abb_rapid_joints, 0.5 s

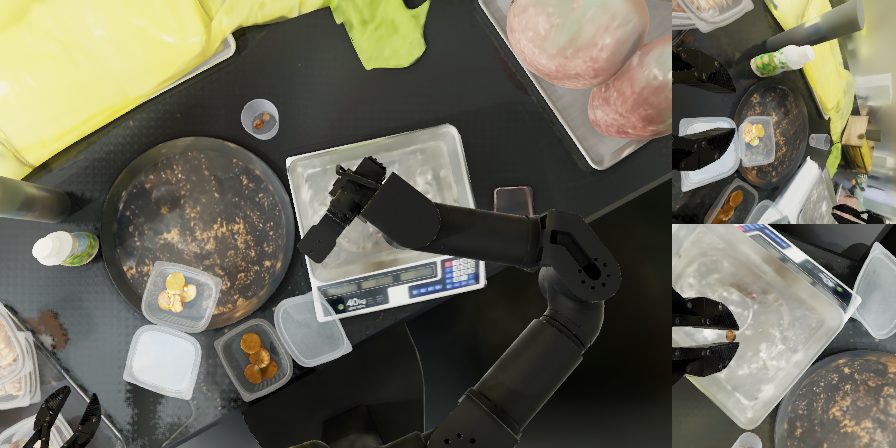R joints -78 -68 78 -125 7 29 91, 394 -258 178, -2 0 -100, 89 46 -2, 14. L joints 36 22 57 -154 17 56 -73, 285 331 217, 62 -53 -58, -65 -76 0, 43. Camera 319 -188 1396, 5 -2 -100, -42 -91 0
T_ROB_R: MoveAbsJ [-78.3,-67.7,77.6,-124.8,6.5,28.9,91.4], vmax, fine, tool0;
T_ROB_R: g_MoveTo 14.3;
T_ROB_L: MoveAbsJ [35.8,22.2,57.5,-153.6,16.8,55.7,-72.6], vmax, fine, tool0;
T_ROB_L: g_MoveTo 43.4;

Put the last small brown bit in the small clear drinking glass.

T_ROB_R: MoveAbsJ [-80.5,-63.5,77.0,-119.8,6.7,28.0,93.3], vmax, fine, tool0;
T_ROB_R: g_MoveTo 7.5;
T_ROB_L: g_MoveTo 43.6;
